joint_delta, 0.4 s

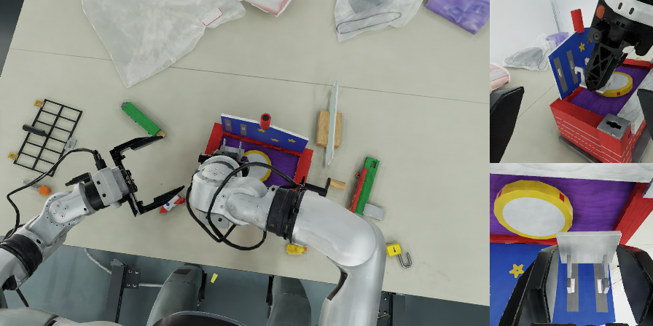R joints -107 -23 84 5 -23 -1 78, 319 41 122, 50 -1 -87, 2 100 -1, 41. L joints -22 89 -50 -7 -64 -46 -25, 282 137 163, 57 -82 -2, -80 -55 -22, 82. Camera 141 -16 837, 24 4 -97, 17 -98 0

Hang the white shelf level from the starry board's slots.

R476541541586526511471459 L502502501502501502502501
